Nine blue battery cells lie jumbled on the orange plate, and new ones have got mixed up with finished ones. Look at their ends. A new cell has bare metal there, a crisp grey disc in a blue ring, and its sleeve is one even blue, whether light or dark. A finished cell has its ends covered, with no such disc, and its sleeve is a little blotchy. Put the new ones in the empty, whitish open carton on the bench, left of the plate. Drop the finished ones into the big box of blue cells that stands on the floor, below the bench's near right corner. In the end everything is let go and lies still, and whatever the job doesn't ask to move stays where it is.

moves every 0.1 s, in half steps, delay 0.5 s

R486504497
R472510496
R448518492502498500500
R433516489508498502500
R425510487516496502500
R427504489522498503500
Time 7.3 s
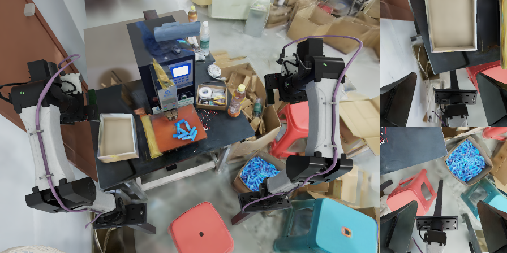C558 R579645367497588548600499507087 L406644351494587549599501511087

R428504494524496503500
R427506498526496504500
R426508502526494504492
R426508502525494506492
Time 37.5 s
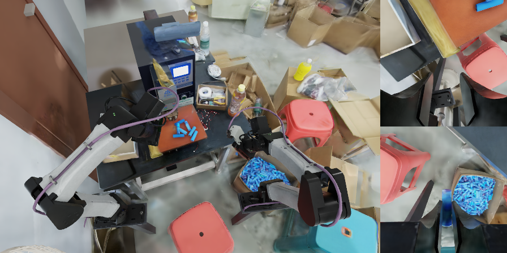C558 R556713347458586531558499582013 L464664340504588548597509477036

R598532547515524481490 L560520518508504502500
R600532547513524480490 L563514521508506500500
R602532546513524478490 L566510527510506500500
R604532546513524478490 L569508530511506498500
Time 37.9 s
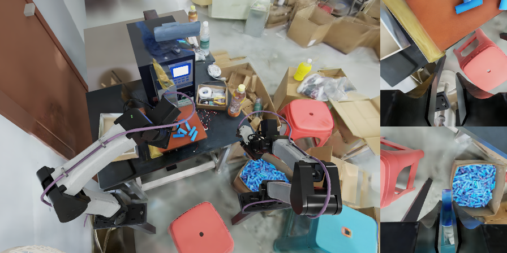C558 R569722349466587535571499570013 L475669339504588547595511470026

R607530545514524476490 L566508536511506498500
R609532543512524476490 L563510539510506500500
R611530546510524476490 L559508540510504500500
R614530547510524476490 L557510540510506500500
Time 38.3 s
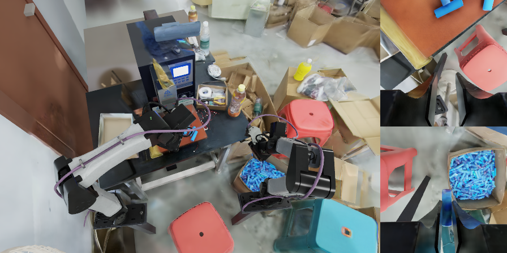C558 R579729351473589538580499560013 L482674340505589546593513465026

R619526554512520476490 L547510535510504500500
R626522560514518474490 L541508534510504500500
R624522557514514474490 L536506533508504500500
R621522552512510476490 L532506530508504500500
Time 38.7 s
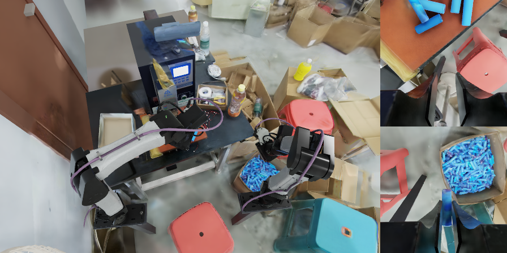C558 R591739352482590539589498546013 L492678344506588546592513463026

R595508542509504477490 L525502524508502500500
R588506538509502477490 L519502523508502502500
R583506533509500479490 L519502523508502502500
R574504527506500481490 L515500522508502502500
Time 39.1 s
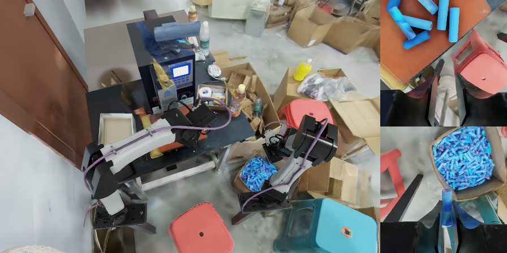C558 R603746355489591541594496535013 L498681347507588547591514461026

R572504527506500483490 L514504522508502502500
R568500528506498483490 L512504521508502502500
R564500527506498483490 L510502521508502502500
R561500522506498485490 L506506520506500501500
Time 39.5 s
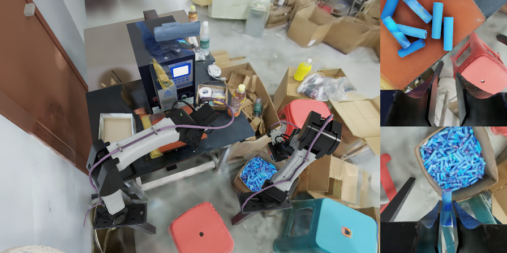C558 R610750358492590542594493532013 L500682349507588547591514461026

R559498522506496485490 L504508519506500501500
R555496521506498485490 L504508517505500503500
R553496520505498487490 L505512515505502503500
R551496520505496487490 L503516515503500505500
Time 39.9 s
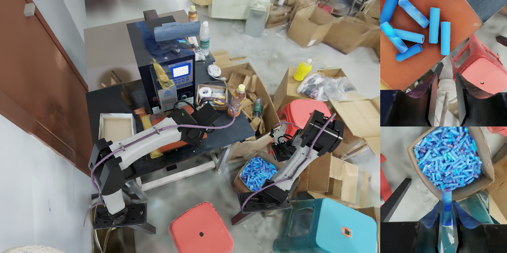C558 R614752359494590542595492532013 L501683350508588548591513461026

R553498520505496487490 L500518516503500505500
R551498520505498487490 L498522516503500507500
R549498519505498489490 L498520518503500505500
R551498520505498489490 L496522518503500505500
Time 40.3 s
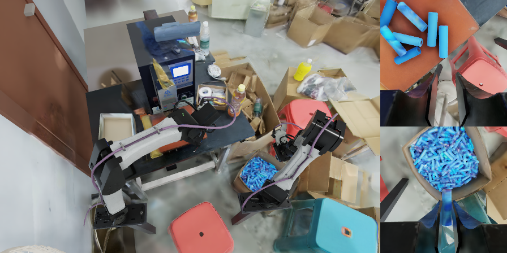C558 R616753359494590543594491532013 L502683350509587549591513460026

R548496521505496489490 L494520515503500507500
R541494518505496489490 L493520513503500507500
R536492514505496489490 L493516513503500507500
R532492513504496491490 L493516513503500507500
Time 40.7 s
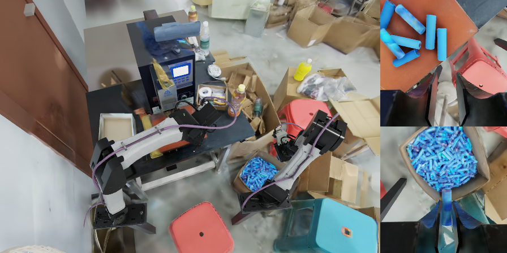C558 R618754359495590542594491532013 L503683351509587549591513460026

R532492513504498491490 L493514513503500507500
R532492513504498491490 L493514513503498507500
R528494511504498491490 L493514511501498506500
R521496509502498492490 L492510508
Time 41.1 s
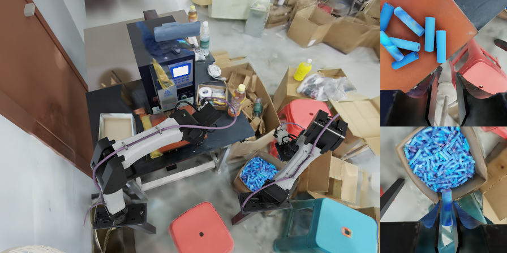C558 R620755360495590543594490532013 L503684351510587549591513460026

R513498505 L495504505
R508500502
R506500499
hold
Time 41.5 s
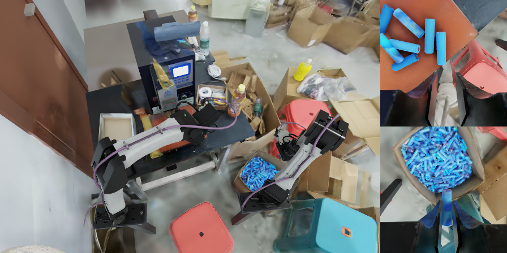C558 R622754361497590544594487532013 L503686352508587549590514460026

hold
hold
hold
hold
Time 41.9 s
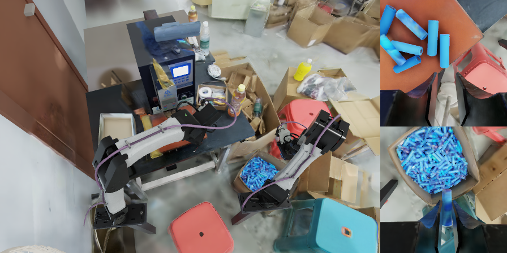C558 R624754362498589545593486533013 L502686353507587550590516460026

hold
hold
R498500500500500502516 L501504504500500498506
R498500500500500502516 L502510509502502498506
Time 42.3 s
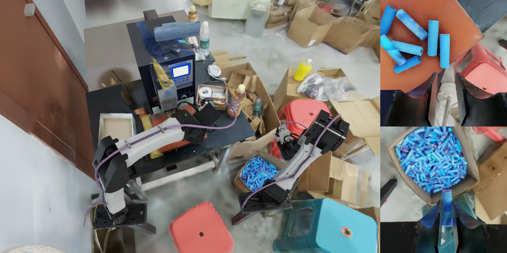C558 R624754362499590544593485533013 L502686353507587550590516460026

R498500500500500502514 L501514513
L499514514
L501512513
L504514511
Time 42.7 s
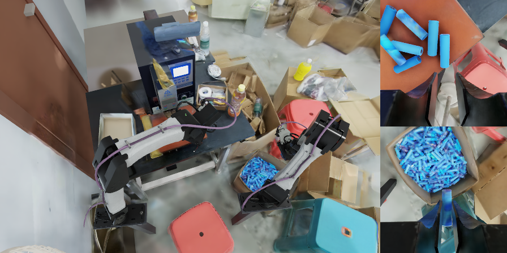C558 R624754362499590544593485533014 L502686353507587550590516460027

L504516509
R497500497 L502516509
R497500497 L502516509
R497502497 L500516508
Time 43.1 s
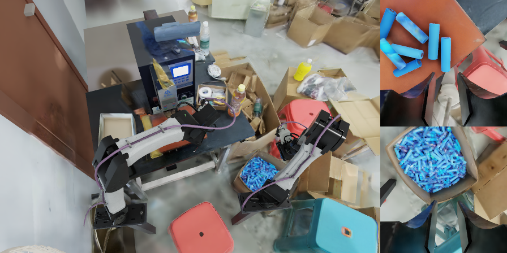C558 R624754362499590544593485533028 L502688355507586551590516460031

R494502499 L503514507
R494502499 L502512502
R494502499 L502508500
R494502499 L502508500
